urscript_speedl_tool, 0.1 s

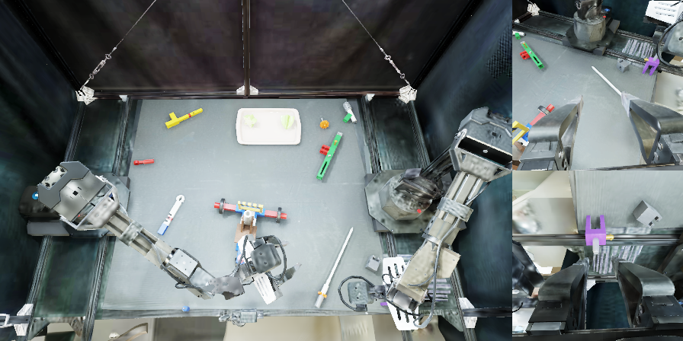R 364 848 50, 26 97 1, -3 0 100, 25. L 95 783 135, 83 41 38, 44 -5 -90, 49. Camera 974, 1 91 42, 100 -2 0

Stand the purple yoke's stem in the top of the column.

speedl(in_tool([0.000, 0.000, 0.000, 0.00, 0.00, 0.00]), a=5) # right
rq_move(149) # right
speedl(in_tool([0.033, 0.032, 0.015, -0.26, 0.09, 0.16]), a=5) # left
rq_move(50) # left
